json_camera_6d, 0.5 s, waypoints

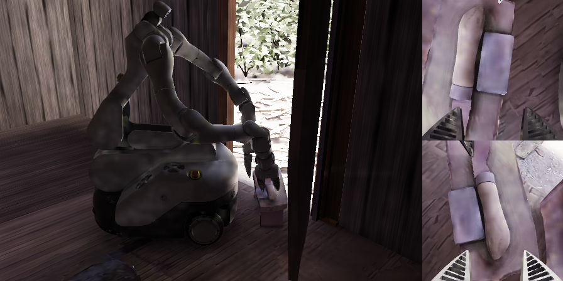R 272 221 1817, 21 68 70, 97 -4 -25, 58. L 229 164 1968, 17 95 26, -98 20 -8, 71. Base. Camera 914, 0 -94 -34
{"right": {"position": [0.272, 0.221, 1.817], "rotation": [0.141, -0.732, 0.666, 0.967, -0.043, -0.252], "gripper": 0.058}, "left": {"position": [0.229, 0.164, 1.968], "rotation": [0.126, 0.235, -0.964, -0.977, 0.200, -0.079], "gripper": 0.071}, "base": [0.000, 0.000, 0.000]}

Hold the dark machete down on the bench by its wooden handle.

{"right": {"position": [0.278, 0.226, 1.826], "rotation": [0.100, -0.721, 0.686, 0.977, -0.059, -0.204], "gripper": 0.052}, "left": {"position": [0.233, 0.175, 1.964], "rotation": [0.077, 0.268, -0.960, -0.985, 0.170, -0.031], "gripper": 0.062}, "base": [0.000, 0.000, 0.000]}
